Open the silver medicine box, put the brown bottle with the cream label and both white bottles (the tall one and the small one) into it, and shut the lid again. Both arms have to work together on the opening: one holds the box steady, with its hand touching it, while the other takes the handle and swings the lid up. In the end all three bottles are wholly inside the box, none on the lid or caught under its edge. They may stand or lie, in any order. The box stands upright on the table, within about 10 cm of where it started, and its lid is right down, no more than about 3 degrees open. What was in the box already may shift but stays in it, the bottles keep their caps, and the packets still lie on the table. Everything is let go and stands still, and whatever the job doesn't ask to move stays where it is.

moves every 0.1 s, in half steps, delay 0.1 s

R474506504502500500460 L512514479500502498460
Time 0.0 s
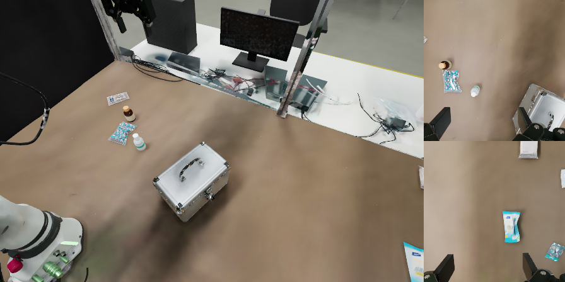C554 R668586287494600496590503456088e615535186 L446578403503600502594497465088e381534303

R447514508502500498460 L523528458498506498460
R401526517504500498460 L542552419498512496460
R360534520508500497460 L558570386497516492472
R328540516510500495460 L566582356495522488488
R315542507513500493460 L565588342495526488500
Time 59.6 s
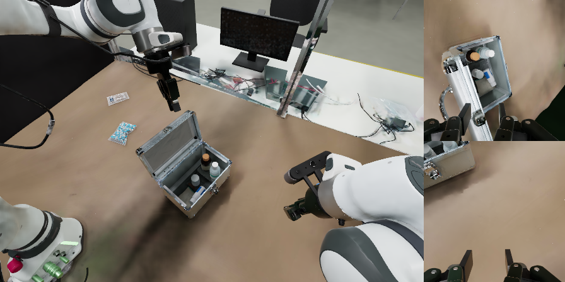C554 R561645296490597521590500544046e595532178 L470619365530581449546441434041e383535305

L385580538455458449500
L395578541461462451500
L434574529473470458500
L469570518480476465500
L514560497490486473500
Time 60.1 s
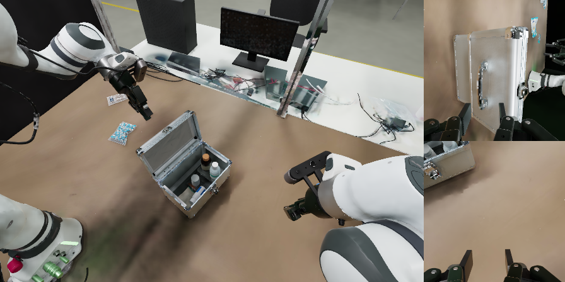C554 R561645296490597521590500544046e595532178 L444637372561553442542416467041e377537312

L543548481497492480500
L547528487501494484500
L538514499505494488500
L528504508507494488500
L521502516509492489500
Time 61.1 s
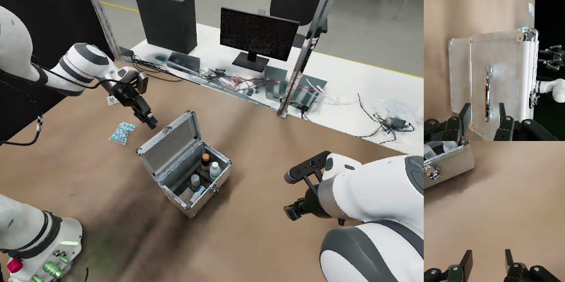C554 R561645296490597522590500544046e595532178 L449643370567547443537412470041e379538316

hold
hold
hold
hold
hold
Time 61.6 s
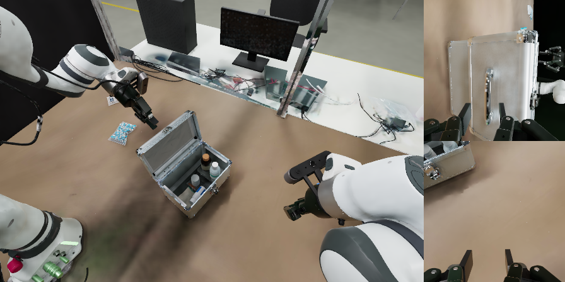C554 R561645296490597522590500544046e595532178 L449643370568547444536412470041e379538316

hold
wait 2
L511506485
L522514473
L526520466
L522518469
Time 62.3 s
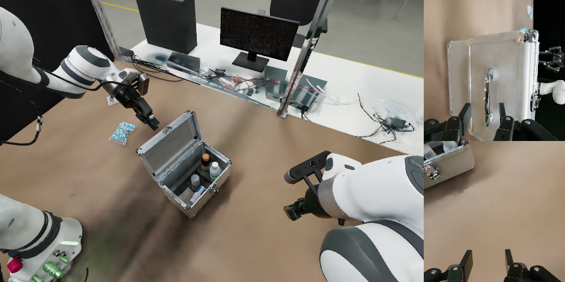C554 R561645296490597522590500544046e595532178 L451644368568547443536412470041e379538316

L520516471
L518512477
L516510479
L515508481
L515508481
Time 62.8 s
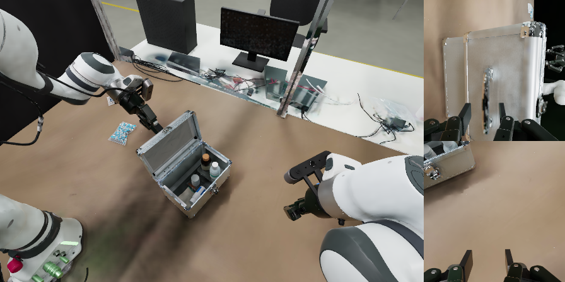C554 R561645296490597522590500544046e595532178 L455647364568546443536411471041e380538315

L515508483
L513510483
L511508485
L509504489
L507502492
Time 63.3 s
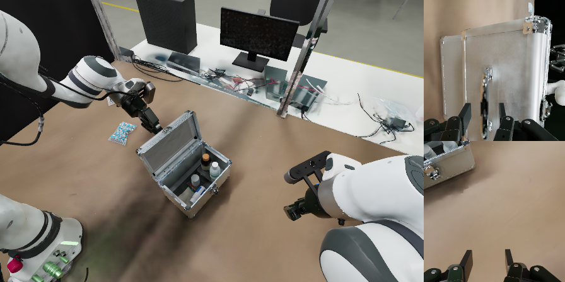C554 R561645296490597522590500544046e595532178 L456649361568546443536411471041e380538314

L504500494
L504500496
L504500496
L504500496
L502500496
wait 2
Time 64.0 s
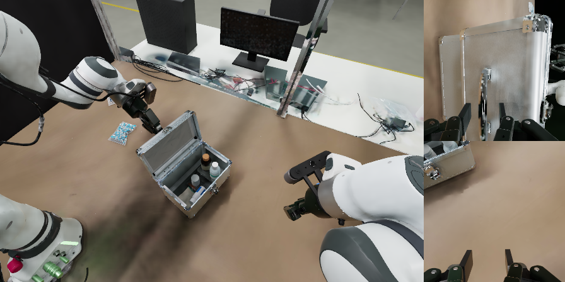C554 R561645296490597522590500544046e595532178 L457649361568547443536412470041e380538314

hold
hold
hold
L500500500500500500460
L502500498500500500460
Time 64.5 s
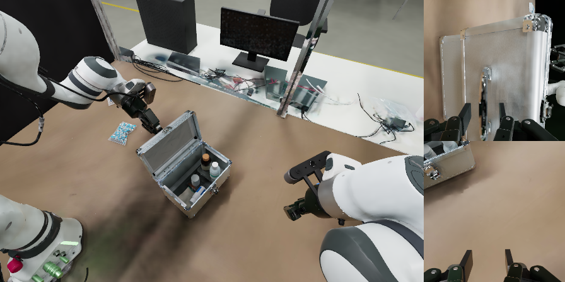C554 R561645296490597522590500544046e595532178 L457649361568547444536412470040e380537314

L502500498500500500460
L502500500500500500475
L500500500500500500488
L500500500500500500488
L500500500500500500488
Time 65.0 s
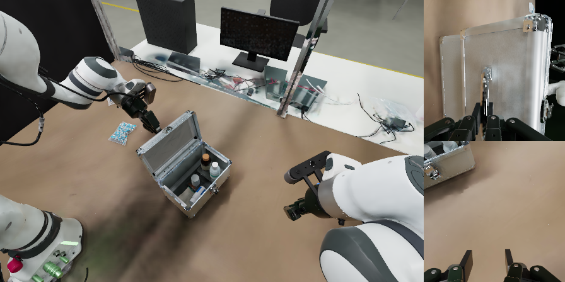C554 R561645296490597522590500544046e595532178 L457649361568547444536412470012e380537313

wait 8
L504494496502500504490
L508490495506500506490
L515482489509500513490
L521476483513500517490
L526468474516500525490
L528466468518502529490
L531466462522502534490
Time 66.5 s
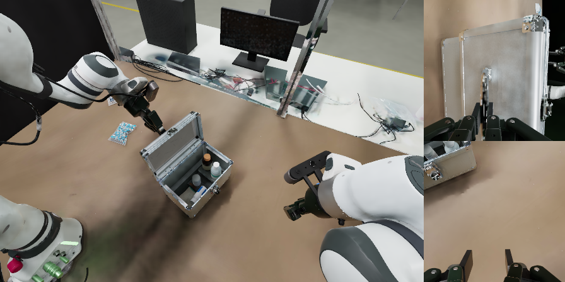C554 R561645296490597522590500544046e595532178 L461646359565557449543418463012e379535305

L531468460524502536490
L535472458525500540490
L537476456525500542490
L539482455527500542490
L541488455527498542490
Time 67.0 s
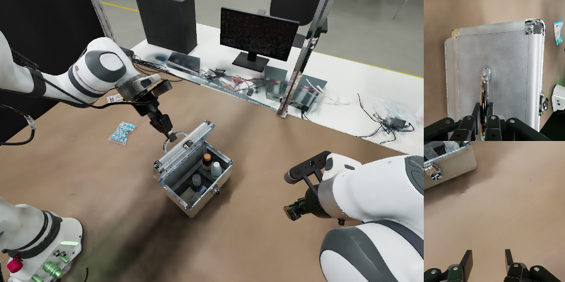C554 R561645296490597522590500544046e595532178 L469642352552575459557434451012e377531294

L541496455527498540490
L541500457527498538490
L539508461524498536490
L539512465524498534490
L534518470520500529490
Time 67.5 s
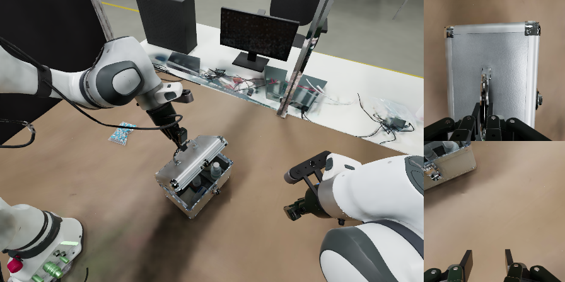C554 R561645296490597522590500544046e595532178 L479644342532592475570460441012e377531287

L534522478516500525490
L527518490511500519490
L526520498509500515490
L526522502507500515490
L526520504507498513490
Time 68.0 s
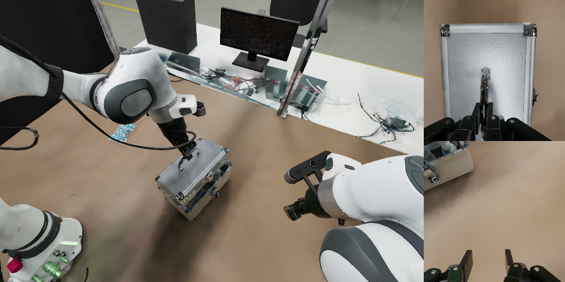C554 R561645296490597522590500544046e595532178 L482647337523596482573471438012e379531286

L524522506507498513490
L522522506505498510490
L520520507505498510490
L517516511503498510490
L515516511505498510490
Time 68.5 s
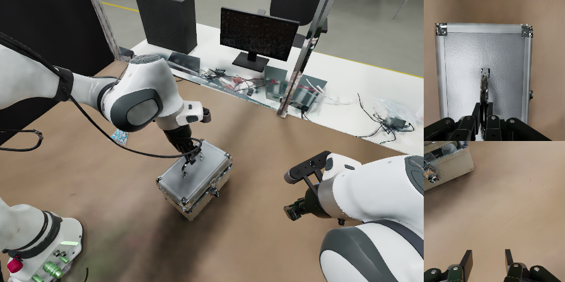C554 R561645296490597522590500544046e595532178 L485650335520597484574474438012e381531287

L515518511505498510490
L515516513503498508490
L513512515503498508490
L511508517503500508490
L509506517503498508490
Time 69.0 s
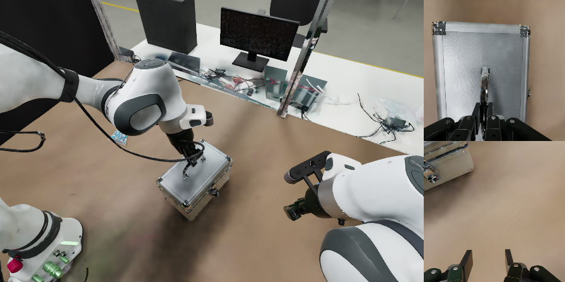C554 R561645296490597522590500544046e595532178 L486651334519597485574476437012e383532288

L509506519502498506490
L509504519502498506490
L509504517502500506490
L507502515
L505498510
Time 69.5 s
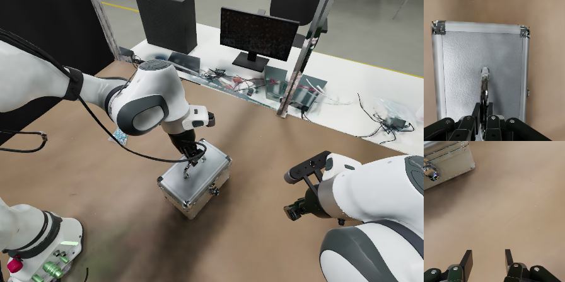C554 R561645296490597522590500544046e595532178 L486653335516598487575479437012e384532290

L504498506
hold
hold
L498498498
L498498498
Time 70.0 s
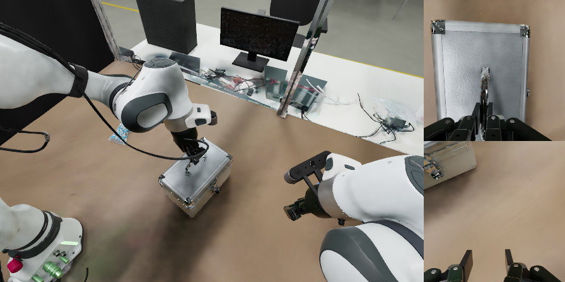C554 R561645296490597522590500544046e595532178 L487653336516598486575479437012e385533291

L498498498
L498498498
L498498498
L498498498
L498498498
L496498498
L498498498500500500538
L498498498500500500538
L498498498500500500538
L496498496500500500528
L494500496500500500515
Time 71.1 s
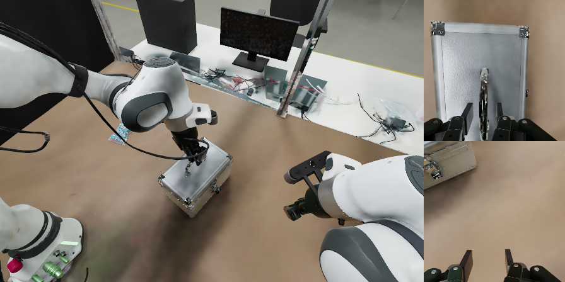C554 R561645296490597522590500544046e595532178 L488652336516598487575479437041e385533291

L494502496
L494502498
L494502498
L494502498
L494502498
L496502498
hold
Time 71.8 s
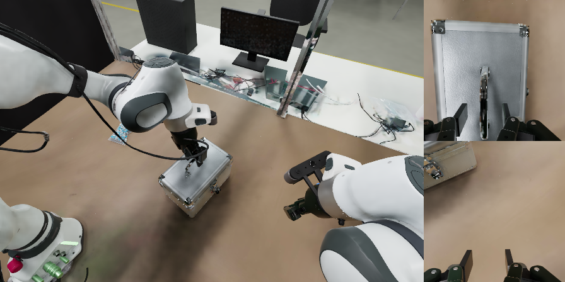C554 R561645296490597522590500544046e595532178 L487652336515598486575480437050e385532291

hold
L498478504
L495454508
L483416515
L476384522
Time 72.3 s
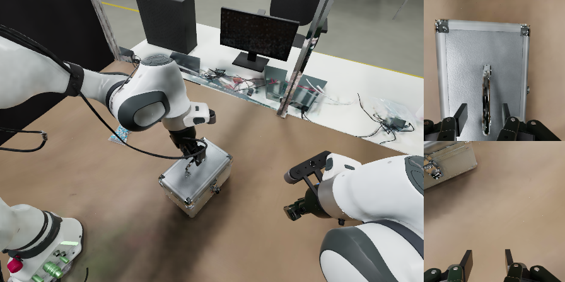C554 R561645296490597521590500544046e595532178 L486650336515598487575480437050e383532289

L463370536
L455368545
L457394543
L465420538
L484456523496504498500
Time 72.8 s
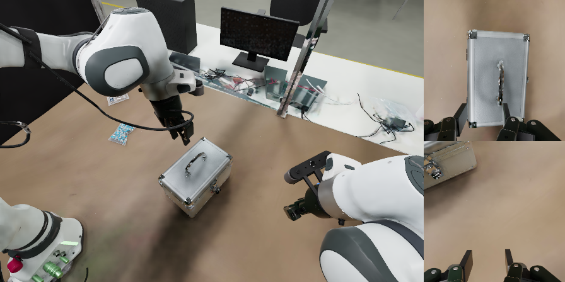C554 R561645296490597521590500544046e595532178 L476626344515598489577481439050e374530280

L499482512496506498500
L510496505496506498500
L512500503496506498500
L512500503496506498500
L512500503496506498500
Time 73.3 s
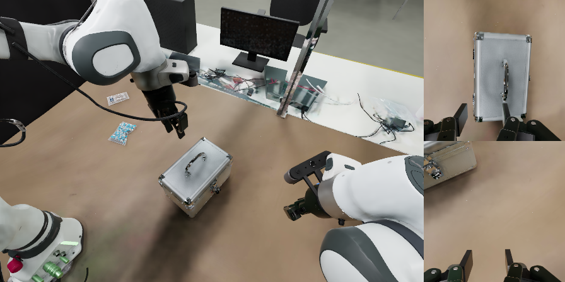C554 R561645296490597521590500544046e595532178 L474624345515598489577481439050e373530279

L512500503496504498500
L514500503
L514500501
L512502499
L508502497
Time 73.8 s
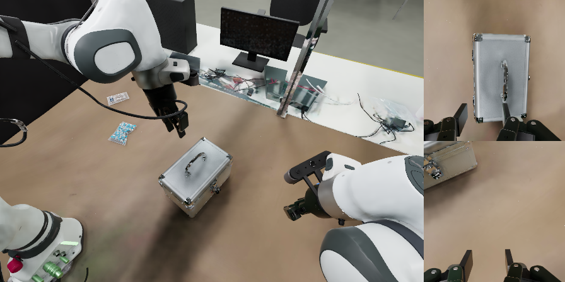C554 R561645296490597521590500544046e595532178 L475624346516598487575480437050e373530280

L504500496
hold
hold
hold
hold
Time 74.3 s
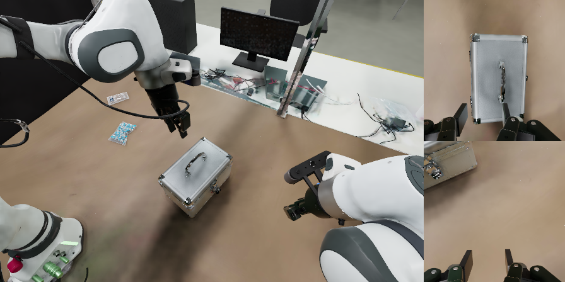C554 R561645296490597521590500544046e595532178 L476624345516598487575479437050e374530281

hold
hold
hold
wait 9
L498504500
L498504500
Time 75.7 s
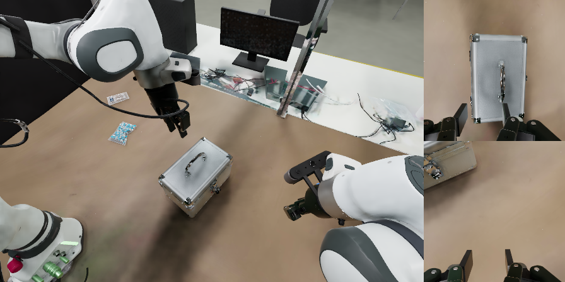C554 R561645296490597521590500544046e595532178 L476623345516598487575479437050e374530281

hold
hold
hold
hold
hold
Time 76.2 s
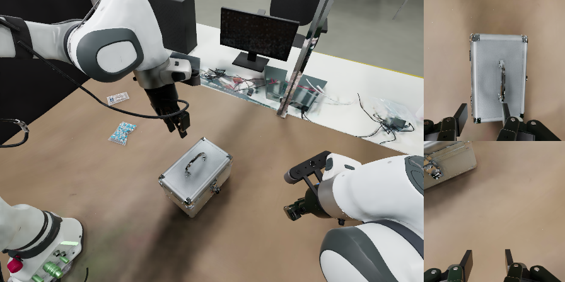C554 R561645296490597521590500544046e595532178 L476624345516598487575479437050e374530281

done
